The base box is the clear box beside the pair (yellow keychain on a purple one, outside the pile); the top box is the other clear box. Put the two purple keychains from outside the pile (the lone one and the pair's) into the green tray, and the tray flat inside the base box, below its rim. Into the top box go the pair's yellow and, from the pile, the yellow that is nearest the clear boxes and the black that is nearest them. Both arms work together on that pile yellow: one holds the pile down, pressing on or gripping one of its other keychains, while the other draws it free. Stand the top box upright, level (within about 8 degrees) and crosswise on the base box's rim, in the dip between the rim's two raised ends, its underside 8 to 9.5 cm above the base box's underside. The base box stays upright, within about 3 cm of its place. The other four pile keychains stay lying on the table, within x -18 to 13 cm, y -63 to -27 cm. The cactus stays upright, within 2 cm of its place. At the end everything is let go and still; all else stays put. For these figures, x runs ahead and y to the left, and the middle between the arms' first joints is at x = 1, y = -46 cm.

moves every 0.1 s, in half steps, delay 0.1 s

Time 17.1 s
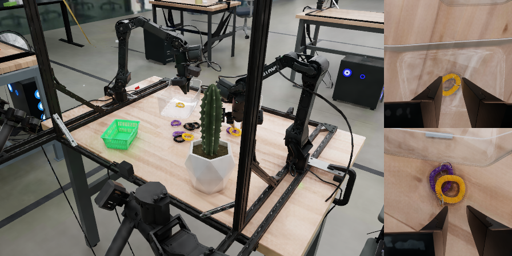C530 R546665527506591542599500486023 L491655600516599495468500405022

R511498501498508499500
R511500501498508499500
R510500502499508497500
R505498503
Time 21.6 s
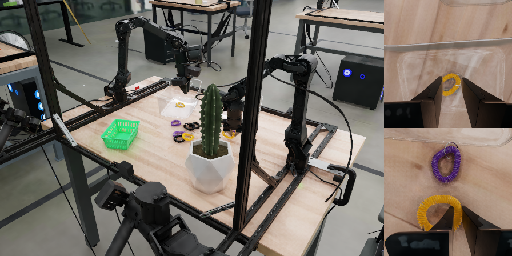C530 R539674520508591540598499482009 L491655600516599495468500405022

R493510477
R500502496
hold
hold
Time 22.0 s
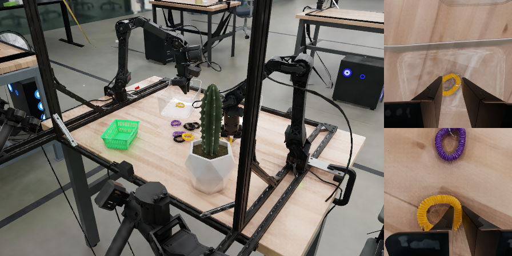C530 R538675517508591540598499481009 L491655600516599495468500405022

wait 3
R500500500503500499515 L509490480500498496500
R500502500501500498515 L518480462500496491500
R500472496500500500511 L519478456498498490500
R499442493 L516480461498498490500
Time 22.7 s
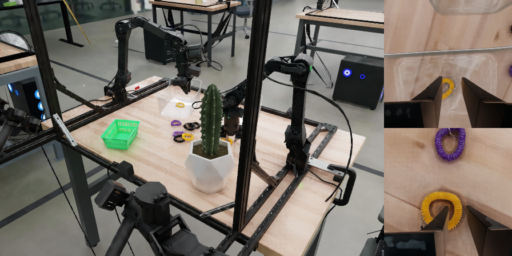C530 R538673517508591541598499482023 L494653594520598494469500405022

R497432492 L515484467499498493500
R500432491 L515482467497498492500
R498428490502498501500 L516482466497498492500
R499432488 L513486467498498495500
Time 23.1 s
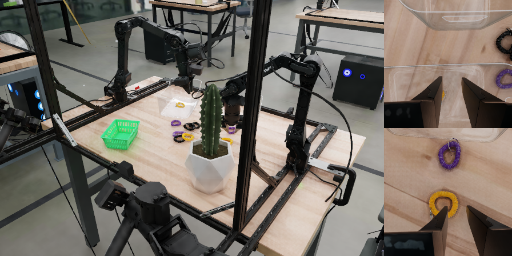C530 R538659515509591541598498482023 L497650587525597493470501405022

R500436482506486501500 L517482459497498492500
R503434475511474501500 L519480454498498490500
R505446471513468500500 L522482448499496488500
R504458473513466500500 L523484447497496488500
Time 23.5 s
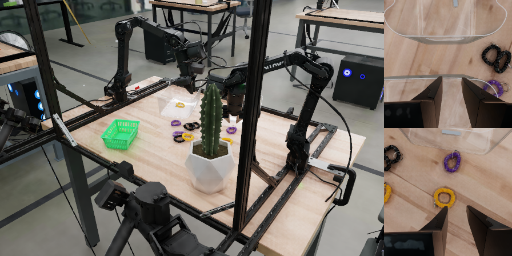C530 R538647511502588547600500497023 L500646578531595492472501404022

R504472473512468499500 L523488447496496489500
R505476476511468501500 L523490447496498489500
R505478476511468501500 L523494447497496488500
R506478474513466501500 L524496445497496488500
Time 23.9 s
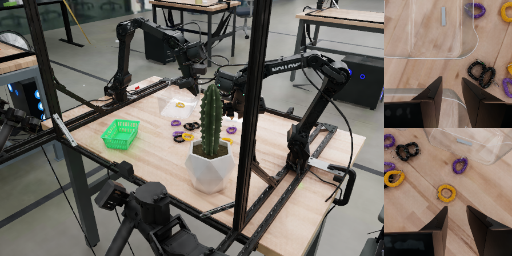C530 R539642506492585552599500516023 L504645569538592491474501403022

R503488484509480500500 L524502445497496488500
R502498496503494499500 L524504445496498489500
L523510447496496489500
L522512448496496489500
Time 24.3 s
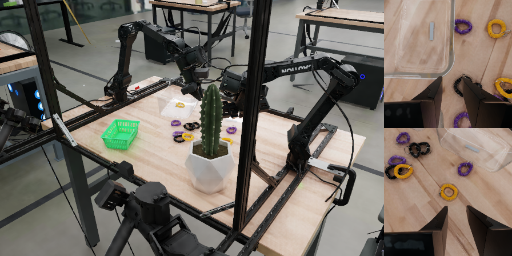C530 R540640504485582555596498528023 L509645558545589490476501403022

L522518448498496490500
L522520448499498488500
L523522451499498488500
L522526453496498489500
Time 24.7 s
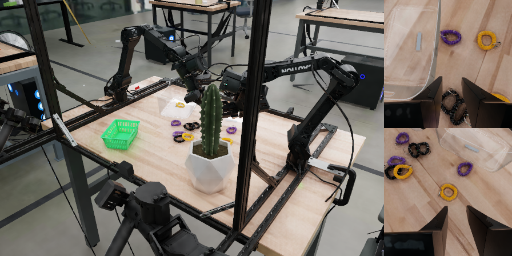C530 R540640504485582555596499528023 L514650546553585490478502402022

L521528455495496491500
L519530454498496490500
L519528454498498490500
L519530454498498490500
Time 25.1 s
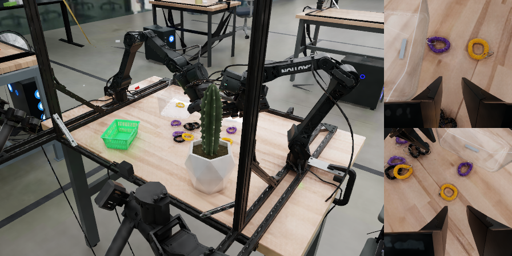C530 R540640504485582555596499528023 L517656537558581490480502402022

L513518473498498495500
L511516476498498495500
L512516475498498495500
L511520472498498495500
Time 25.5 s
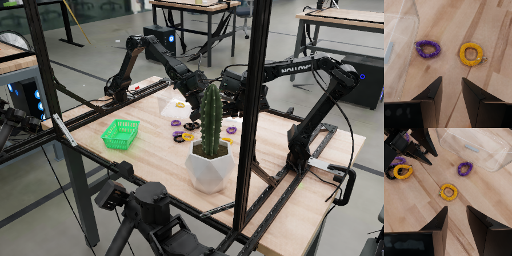C530 R540640504485582555596499528023 L520661531561578490482501402022

L508510484
L506508487499500497500
L508508488500500496500
L507510486
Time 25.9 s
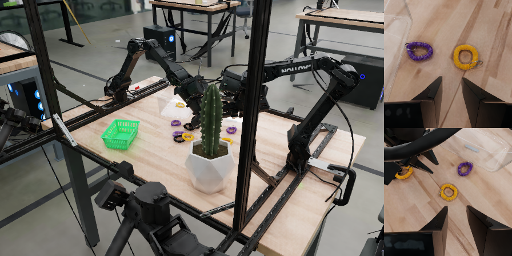C530 R540640504485582555596499528023 L521663528563577489482501402022

L504506486
L504504491499498497500
L505504494
L503506493
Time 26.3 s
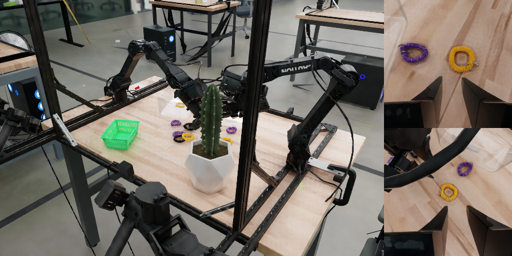C530 R540640504485582555596499528023 L522664526565575490483501401022

L502506490
L503504493
L502502496
hold
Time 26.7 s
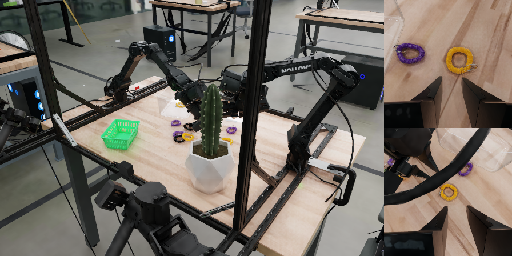C530 R540640504485582555596499528023 L523665525565575489483501402022

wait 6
L519510498499506497500
L539518496499510497500
L547524498500512500500
L546524497500512500500
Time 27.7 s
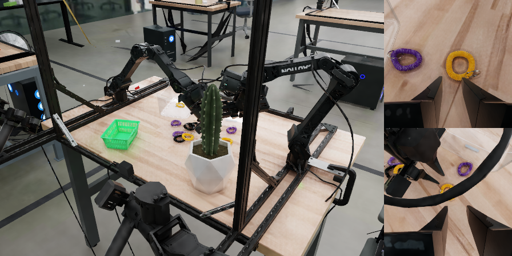C530 R540640504485582555596499528023 L528669524565575486478501403022

L542524495500512500500
L536526493500510500500
L524524496
L513520495
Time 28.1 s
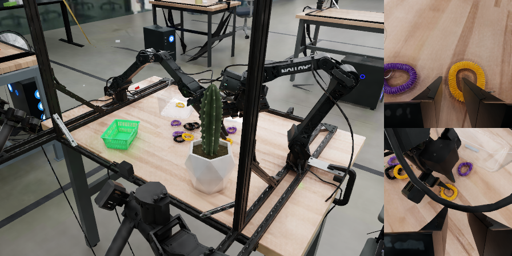C530 R540640504485582555596499528023 L535674524563575482472501404022

L506510496
hold
L500502500500500500495
L498502499500500500495
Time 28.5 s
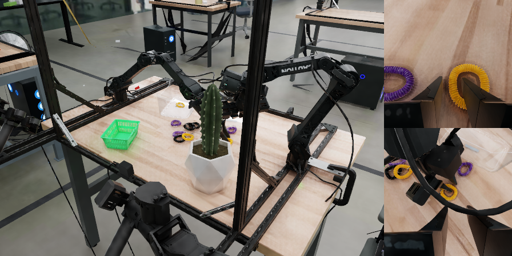C530 R540640504485582555596499528023 L536675523564575482472501404021

L500502500500500500493
L500502500500500500493
L499502502500500500493
L499502502500500500494
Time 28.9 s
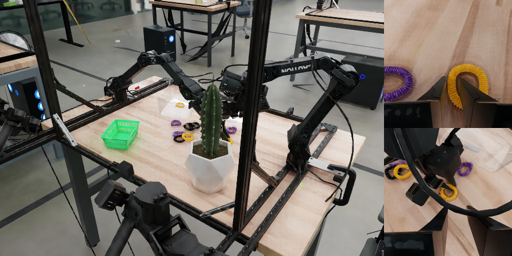C530 R540640504485582555596499528023 L536675523564575481472501404012

L499504502502500501495
L498502499502500501495
L500502500500500500495
L498502499500500500495
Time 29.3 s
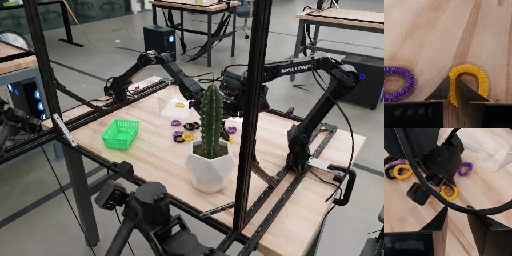C530 R540640504485582555596499528023 L536675523564575482472501404003

hold
hold
hold
L496478494499500502506
L494454484
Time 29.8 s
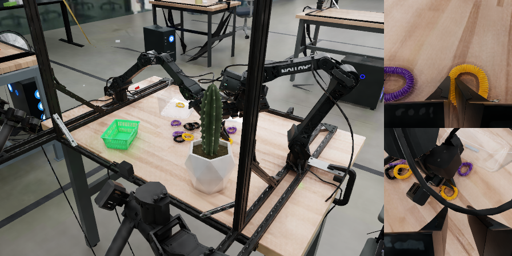C530 R540640504485582555596499528023 L536675523564575482472501404003

L493422477
L493402477
L495436487
L500476496
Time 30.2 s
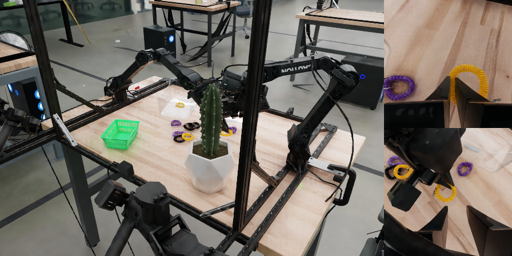C530 R540640504485582555596499528023 L535659518564575481471500404003

hold
hold
L500494500
L500496500
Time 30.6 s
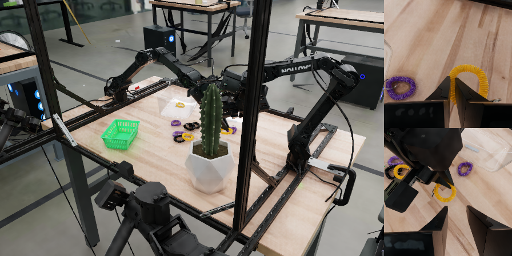C530 R540640504485582555596499528023 L535660519563575482472501404003

hold
hold
L501496507
L501488527502500501500
L500474553504500502500
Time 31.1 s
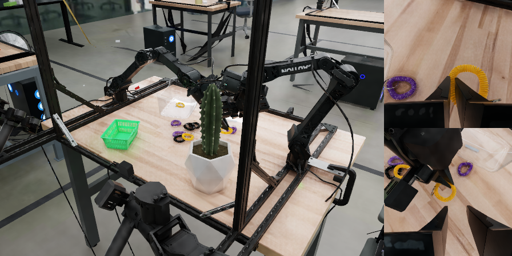C530 R540640504485582555596499528023 L535659520563575482472501404003

L497464582505498504500
L489458603506498507500
L478456622505498509500
L465456636505500509500
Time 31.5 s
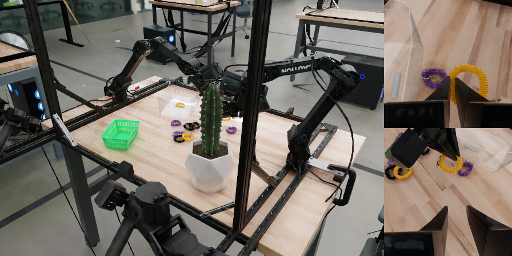C530 R540640504485582555596499528023 L533651540560579485473503404003

L450460644505500509500
L433466643504498511500
L420474637504498511500
L409482628502500510500
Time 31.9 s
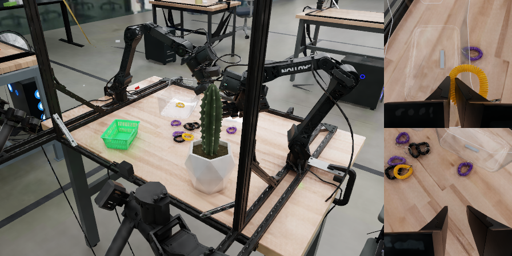C530 R540640504485582555596499528023 L520643569555583488475503403003

L404494616500500509500
L402502600500500509500
L406510584499498506500
L416512567500498504500
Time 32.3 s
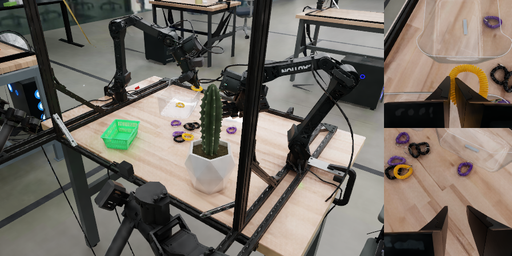C530 R540640504485582555596499528023 L501643590550586489474502403004

L428514550500500504500
L447512533
L469508519499500502500
L488504507
